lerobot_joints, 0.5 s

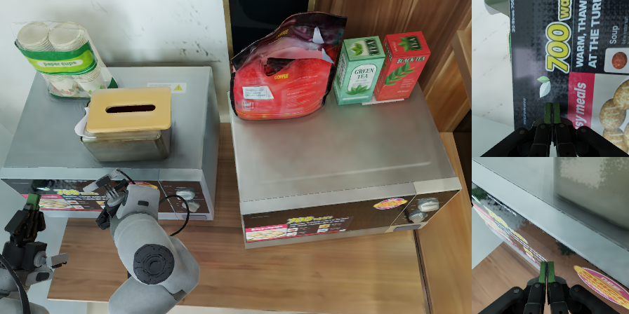R joints 57 55 14 -66 -18 170 7, 364 644 242, 26 74 -63, 94 -33 0, 0. L joints 131 58 -45 -112 -89 105 -102, 253 840 212, 88 29 38, 35 16 -92, 0. Camera 236 157 1122, 37 31 -88, 55 -83 -6
{"right_j1.pos": 56.8, "right_j2.pos": 54.9, "right_j3.pos": 14.4, "right_j4.pos": -66.1, "right_j5.pos": -18.0, "right_j6.pos": 170.4, "right_j7.pos": 6.9, "right_grip.pos": 0, "left_j1.pos": 131.0, "left_j2.pos": 58.1, "left_j3.pos": -45.0, "left_j4.pos": -112.1, "left_j5.pos": -89.5, "left_j6.pos": 104.8, "left_j7.pos": -102.2, "left_grip.pos": 0}

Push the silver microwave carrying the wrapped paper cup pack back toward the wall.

{"right_j1.pos": 56.5, "right_j2.pos": 57.6, "right_j3.pos": 15.6, "right_j4.pos": -61.3, "right_j5.pos": -18.0, "right_j6.pos": 168.2, "right_j7.pos": 5.8, "right_grip.pos": 0, "left_j1.pos": 130.3, "left_j2.pos": 61.7, "left_j3.pos": -44.5, "left_j4.pos": -108.6, "left_j5.pos": -90.1, "left_j6.pos": 103.7, "left_j7.pos": -104.1, "left_grip.pos": 0}
